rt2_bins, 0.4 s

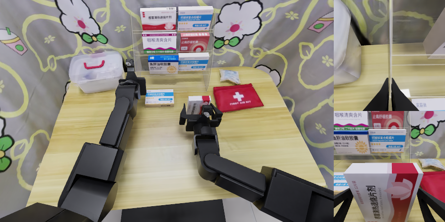R 520 -88 86, 99 1 -12, 1 -100 0, 98. L 666 162 63, 82 1 -57, 1 -100 0, 3. Base. Camera 219 28 564, 51 0 -86, -1 -100 -1

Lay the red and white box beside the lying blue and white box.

0 114 126 128 125 167 122 2 128 128 128 128 128 128 255 128 128 128
